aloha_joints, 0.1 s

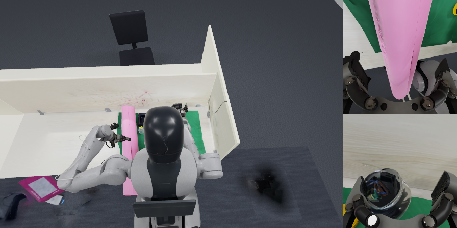R joints -77 -90 75 -92 -99 9 14, 576 -131 175, 99 7 -13, 9 -98 15, 120. L joints 105 -24 -102 -121 2 27 -78, 272 318 156, 4 -33 -94, 11 -94 33, 121. Camera -178 -27 1397, 48 -2 -88, -5 -100 0
[1.834, -0.424, -1.781, -2.109, 0.032, 0.468, -1.363, 1.00, -1.352, -1.565, 1.305, -1.601, -1.728, 0.158, 0.248, 0.99]

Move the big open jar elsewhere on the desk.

[1.834, -0.424, -1.781, -2.109, 0.032, 0.468, -1.363, 1.00, -1.358, -1.552, 1.319, -1.586, -1.715, 0.143, 0.265, 1.00]
